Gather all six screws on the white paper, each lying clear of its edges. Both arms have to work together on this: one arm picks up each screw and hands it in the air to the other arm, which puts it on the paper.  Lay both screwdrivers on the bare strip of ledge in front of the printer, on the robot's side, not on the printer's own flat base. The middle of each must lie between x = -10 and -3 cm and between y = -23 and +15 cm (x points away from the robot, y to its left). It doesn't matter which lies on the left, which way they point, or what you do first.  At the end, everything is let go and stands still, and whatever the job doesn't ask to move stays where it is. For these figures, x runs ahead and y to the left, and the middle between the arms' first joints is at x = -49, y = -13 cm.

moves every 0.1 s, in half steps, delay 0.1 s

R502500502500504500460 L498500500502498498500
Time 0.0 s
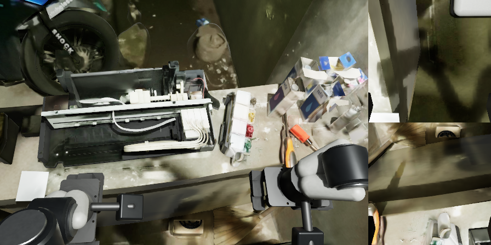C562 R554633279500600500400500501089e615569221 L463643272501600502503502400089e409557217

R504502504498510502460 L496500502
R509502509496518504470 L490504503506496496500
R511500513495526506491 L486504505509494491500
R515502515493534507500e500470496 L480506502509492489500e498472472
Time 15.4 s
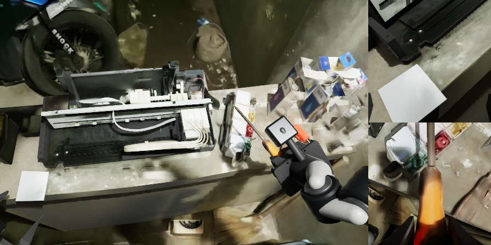C562 R559637304490582557578472555026e586530232 L422661283538540584580531449089e404570206

R444480501510466495490
R451494492505466494490
R444490497507464493490
R432482500509462493490e506508503
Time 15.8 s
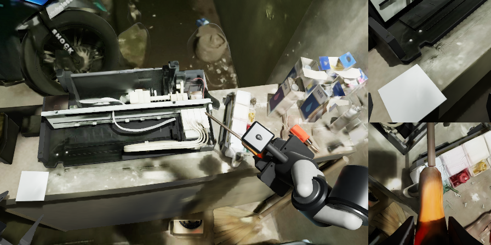C562 R548634304479580557560465572026e587530231 L422661283538540584580531449089e404570206

R432480502509462493490e512512503
R440486499508464495490
R449498492505464492490
R440492497507462491490
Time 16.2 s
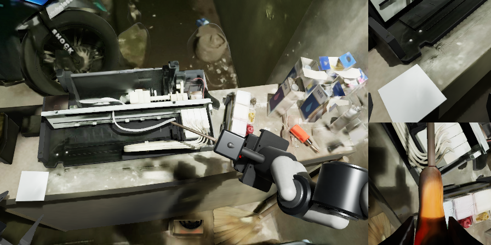C562 R534631304467577554536457583026e587531233 L422661283538540584580531449089e404570206

R434484501509462493490e495506512
R438480505511464493490e501508512
R438488501507466493490
R441504493503466492490
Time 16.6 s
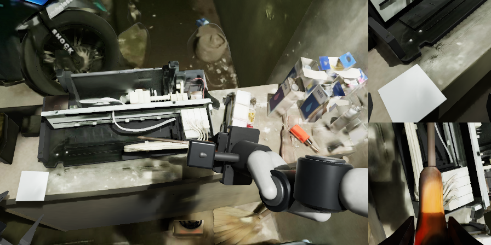C562 R521628304457576549510450586026e584532237 L422661283538540584580531449089e404570206

R434514497506474496490
R434522503506482498490
R452520500504488498490e487528531
R456526504502494500490e491536533
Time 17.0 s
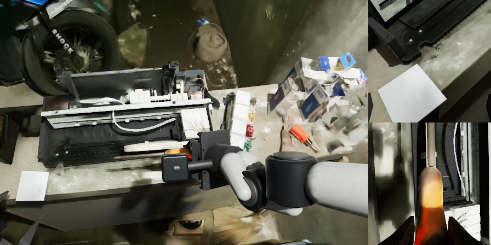C562 R508632302452577542492449586026e578535243 L422661283538540584580531449089e404570206

R456538506
R448550500
R460526499
R462524503
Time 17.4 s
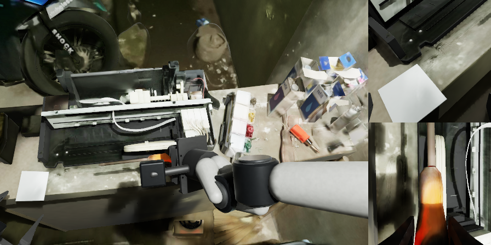C562 R499640302452578540490449586026e574543250 L422661283538540584580531449089e404570206

R458536507e482550530
R446548504e477566534
R459534495
R466532501
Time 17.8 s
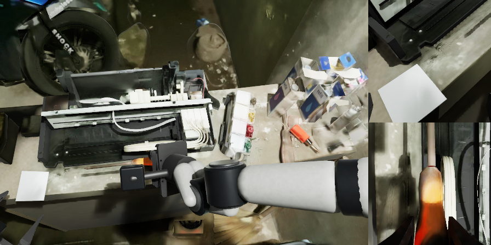C562 R490648302451578540490450586026e570552256 L422661283538540584580531449089e404570206

R459534509
R446546506
R457530495e485552513
R466532503e491556509
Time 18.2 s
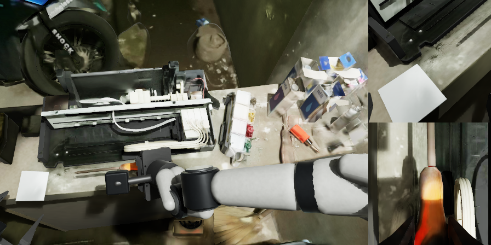C562 R482656303452577541491449586026e564561260 L422661283538540584580531449089e404570206

R474542504
R478550500
R471534494
R480526500
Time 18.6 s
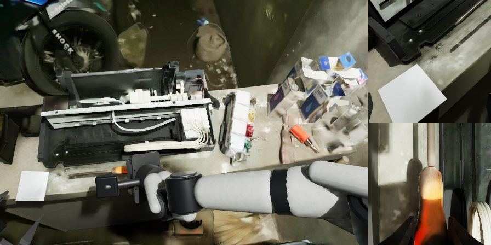C562 R477663303452577541491449586026e561571261 L422661283538540584580531449089e404570206

R490522505e500538498
R494518504e506536498
R496518500
R500516500
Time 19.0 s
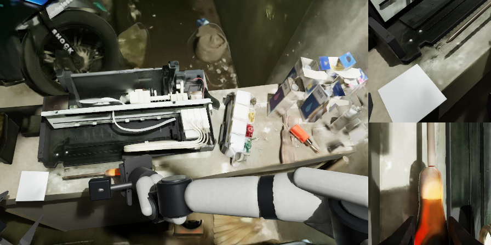C562 R473668303451577541491448585026e559578261 L422661283538540584580531449089e404570206

R502512506
R496508502
R498508500e508520495
R500508502e510522495
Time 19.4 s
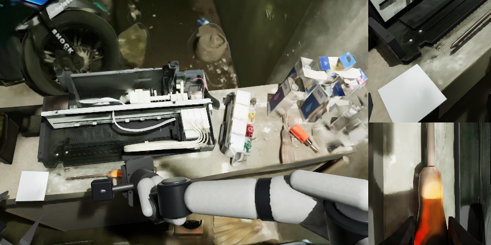C562 R473670303452577542491448585026e559580261 L422661283538540584580531449089e404570206

R500508500
R506508500
R504500504
R504498506
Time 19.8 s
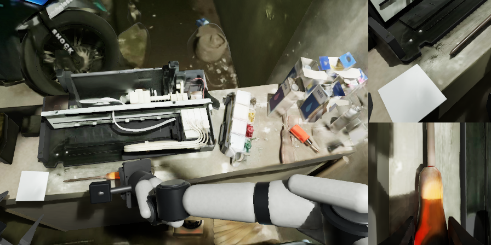C562 R472672302451577541491449585026e559583260 L422661283538540584580531449089e404570206

R504498506
R502498506
R504498506
R504498506
R502498504
R504498504
R502498504
R502498506
R502498504
R502498504
R502498504
R502498504
R502498504
R502498504
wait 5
R500500500502500500515
R500500500502500500515
R500500500500500500513
hold
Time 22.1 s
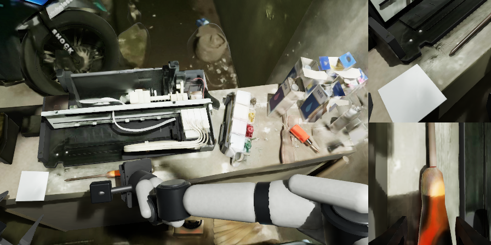C562 R473672303451577541491448585038e559583260 L422661283538540584580531449089e404570206

hold
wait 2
R508492495
R513482491
R531462487500504500500
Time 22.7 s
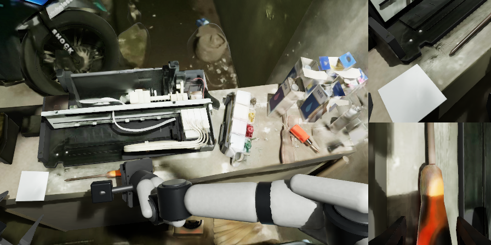C562 R474671303451577542491448585039e561582260 L422661283538540584580531449089e404570206

R545452484500508500500
R569442490500514500505e575470482
R586438495500518500505e586472473
R593436504500522500500
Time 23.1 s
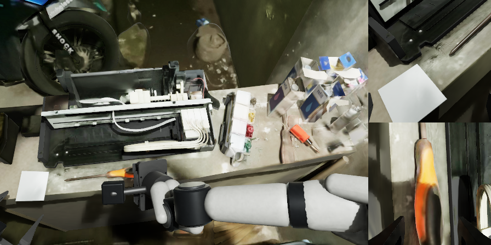C562 R483660300454577544497448586042e571575258 L422661283538540584580531449089e404570206

R595440504498524498500
R591434511498526500500
R591430513500526502500e574472454
R583444509500522500500e568486452
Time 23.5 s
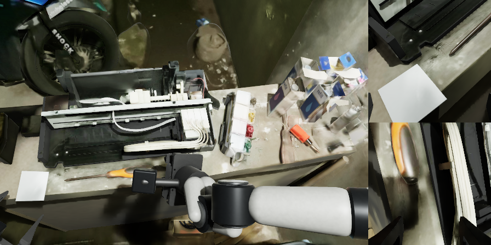C562 R502647301461577551511449585043e585567251 L422661283538540584580531449089e404570206

R574466500498520500500
R566482493494516498500
R562484501496516500500
R567484515500518502500e537494465
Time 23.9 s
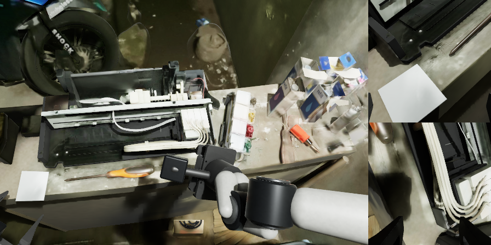C562 R516640302469578554522450584043e596563243 L422661283538540584580531449089e404570206

R561488513500516502500e533502467
R561508507496516500500
R565524507494516500500
R563522513496516502500
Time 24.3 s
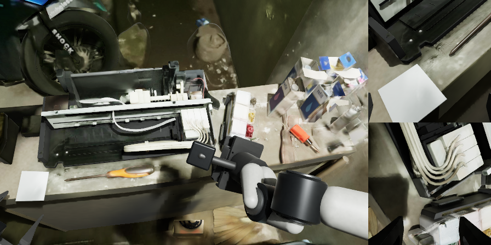C562 R529638306475577559532449580043e601562237 L422661283538540584580531449089e404570206

R568522519498516502500
R568524517496516502500e520516478
R568526517496518500500e520518478
R567530513496516500500
